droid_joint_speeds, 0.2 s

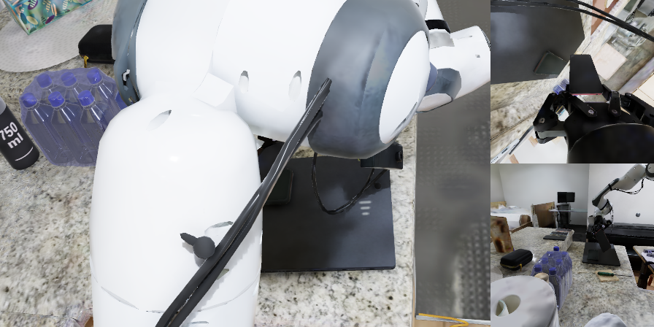R joints -41 25 13 -116 52 95 -89, 511 -39 166, 4 92 -39, -59 34 73, 77. Camera -144 -184 789, 69 21 -69, 6 -97 -24

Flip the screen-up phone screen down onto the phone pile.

[0.00, 0.09, 0.22, 0.00, 0.10, 0.18, -1.43, 0.58]
